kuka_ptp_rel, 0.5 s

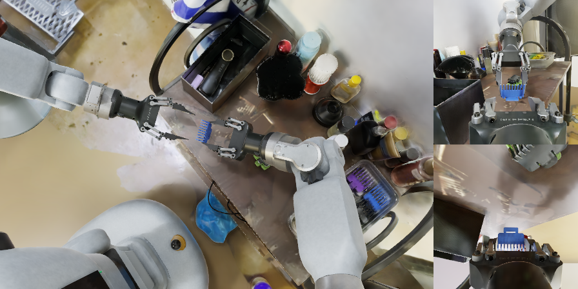R joints -161 -83 87 63 -118 -24 55, 406 173 51, -45 69 -57, -77 -62 -14, 50. L joints 144 2 -46 -109 -46 -42 0, 374 214 62, 64 -74 -23, -77 -62 -14, 61. Camera 306 -6 962, 11 15 -98, 82 -57 0

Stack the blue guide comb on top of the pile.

R: PTP_REL {A1 5.20, A2 2.27, A3 -1.82, A4 8.63, A5 -3.43, A6 6.76, A7 -8.25}
R: GRIP(37.5)
L: PTP_REL {A1 -2.25, A2 -11.44, A3 -7.00, A4 -0.58, A5 -1.11, A6 6.85, A7 13.72}
L: GRIP(61.8)
